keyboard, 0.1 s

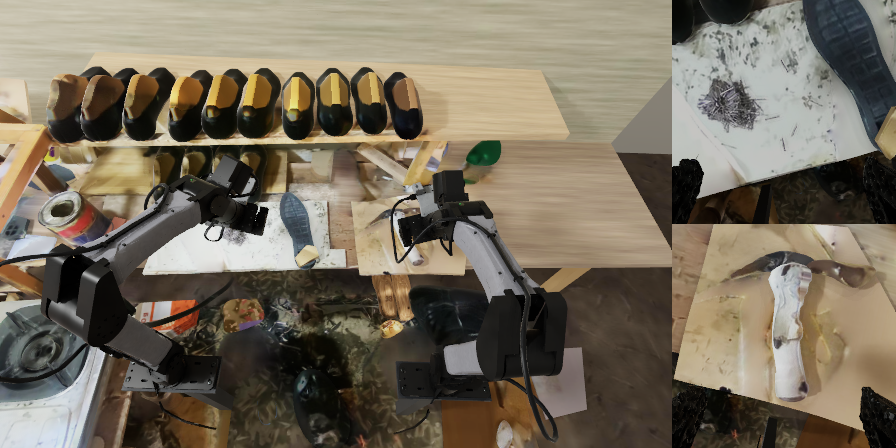R 225 770 484, -12 89 44, 96 -1 28, 94. L -211 761 496, 7 92 39, 98 1 -20, 94. Camera 917, 2 84 54, 100 -2 0

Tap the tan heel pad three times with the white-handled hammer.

-
